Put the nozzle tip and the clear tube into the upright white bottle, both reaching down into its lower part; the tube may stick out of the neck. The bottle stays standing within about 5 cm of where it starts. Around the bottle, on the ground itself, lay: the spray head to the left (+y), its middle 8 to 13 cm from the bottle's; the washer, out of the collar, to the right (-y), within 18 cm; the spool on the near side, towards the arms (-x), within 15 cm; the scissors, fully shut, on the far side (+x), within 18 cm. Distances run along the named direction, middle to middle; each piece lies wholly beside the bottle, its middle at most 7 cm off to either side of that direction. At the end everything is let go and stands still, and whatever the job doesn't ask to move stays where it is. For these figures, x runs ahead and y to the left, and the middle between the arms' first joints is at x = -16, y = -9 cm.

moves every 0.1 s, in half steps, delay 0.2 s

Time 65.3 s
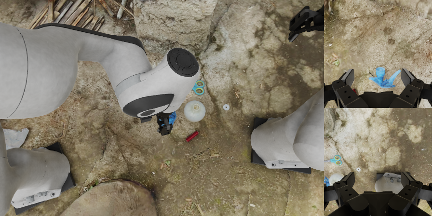C572 R593633340500600500598500479085e661597247 L490684302481598493470501596085e417548269

L496496499
hold
hold
hold
hold
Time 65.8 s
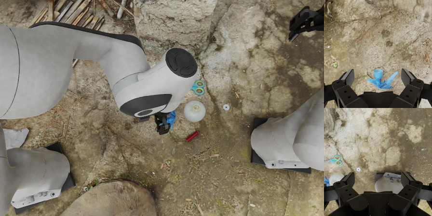C572 R593633340500600500598500479085e661597247 L489683302480598494470500595085e415547269

hold
hold
hold
hold
hold
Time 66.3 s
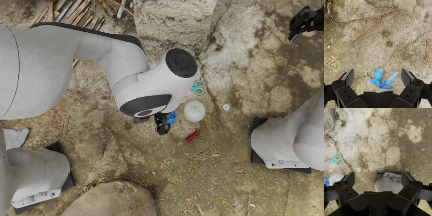C572 R593633340500600500598500479085e661597247 L489683302480598494470500596085e415547269

hold
hold
hold
hold
hold
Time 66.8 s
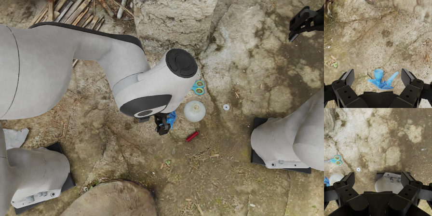C572 R593633340500600500598500479085e661597247 L489683302480598494470500595085e415547269

hold
hold
hold
hold
hold
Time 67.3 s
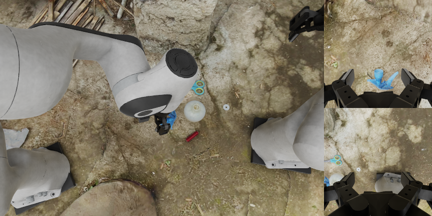C572 R593633340500600500598500479085e661597247 L489683302480598494470500595085e415547269

done
